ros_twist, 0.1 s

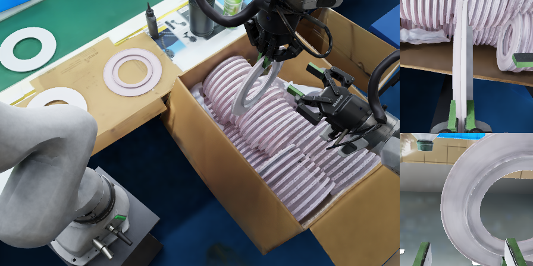R 513 71 260, 8 100 0, -99 8 -12, 71. L 453 146 329, 0 0 -100, -8 -100 0, 10. Camera 35 -7 863, 33 26 -91, 62 -78 0

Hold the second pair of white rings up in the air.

right_twist: {linear: {x: 0.000, y: 0.000, z: 0.000}, angular: {x: 0.00, y: 0.00, z: 0.00}}
right_gripper: {position: 0.072}
left_twist: {linear: {x: 0.000, y: 0.000, z: 0.000}, angular: {x: 0.00, y: 0.00, z: 0.00}}
left_gripper: {position: 0.000}
